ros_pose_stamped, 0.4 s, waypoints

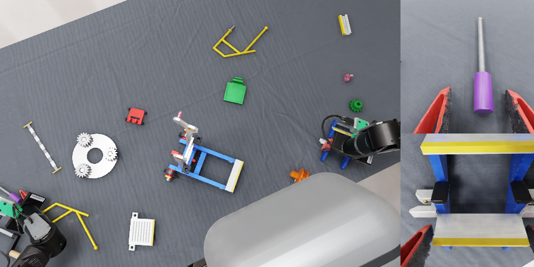R 170 -369 37, 2 -2 -100, -75 -66 0, 85. L 465 547 15, 70 47 -54, 55 -83 -1, 46. Camera 217 68 923, 21 -10 -97, -44 -90 0
right_pose: {position: {x: 0.1700, y: -0.3692, z: 0.0373}, orientation: {x: 0.911, y: -0.413, z: 0.014, w: 0.004}}
right_gripper: {position: 0.0852}
left_pose: {position: {x: 0.4651, y: 0.5467, z: 0.0146}, orientation: {x: -0.842, y: -0.251, z: -0.457, w: 0.142}}
left_gripper: {position: 0.0459}

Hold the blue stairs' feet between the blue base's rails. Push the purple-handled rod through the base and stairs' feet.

right_pose: {position: {x: 0.1701, y: -0.3686, z: 0.0280}, orientation: {x: 0.911, y: -0.411, z: 0.015, w: 0.002}}
right_gripper: {position: 0.0865}
left_pose: {position: {x: 0.4732, y: 0.5499, z: 0.0107}, orientation: {x: -0.841, y: -0.250, z: -0.458, w: 0.140}}
